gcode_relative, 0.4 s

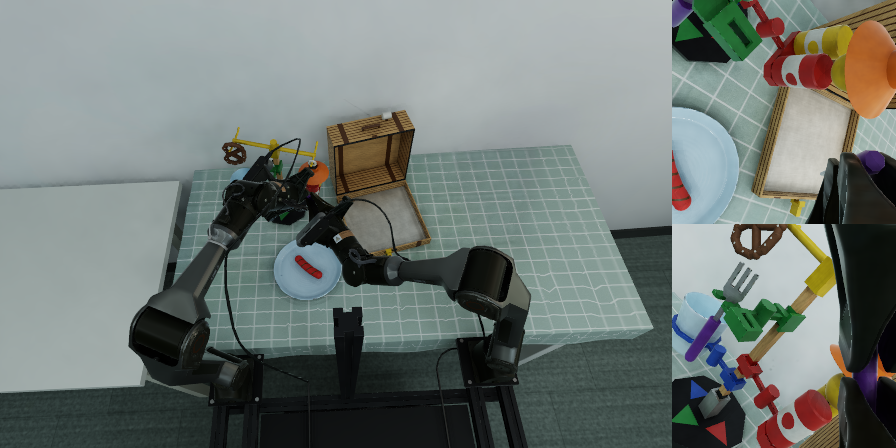R 344 88 230, 90 44 -3, 37 -71 60, 10. L 346 110 254, 54 -37 -76, 37 -70 61, 10. Camera -155 49 981, 50 -1 -87, -7 -100 -2

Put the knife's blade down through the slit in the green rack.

T1 G91 G1 X0.6 Y-0.4 Z-1.2 A-0.2 B0.0 C-0.2 S26.6
T2 G91 G1 X0.1 Y0.0 Z-0.6 A0.0 B-0.1 C0.0 S0.0
